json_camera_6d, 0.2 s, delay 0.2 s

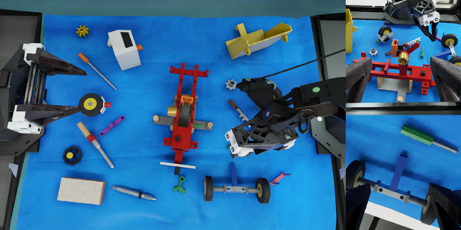R 175 88 568, -23 52 82, 94 -9 31, 63. L -169 -45 414, 100 1 7, 1 96 -28, 63. Camera 657, 1 -23 -97
{"right": {"position": [0.175, 0.088, 0.568], "rotation": [-0.237, -0.849, 0.472, 0.945, -0.088, 0.315], "gripper": 0.063}, "left": {"position": [-0.169, -0.045, 0.414], "rotation": [0.071, -0.275, -0.959, 0.006, 0.961, -0.275], "gripper": 0.063}}

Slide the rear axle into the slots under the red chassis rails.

{"right": {"position": [0.167, 0.099, 0.583], "rotation": [-0.052, -0.816, 0.576, 0.996, 0.003, 0.093], "gripper": 0.063}, "left": {"position": [-0.169, -0.045, 0.414], "rotation": [0.071, -0.275, -0.959, 0.006, 0.961, -0.275], "gripper": 0.063}}
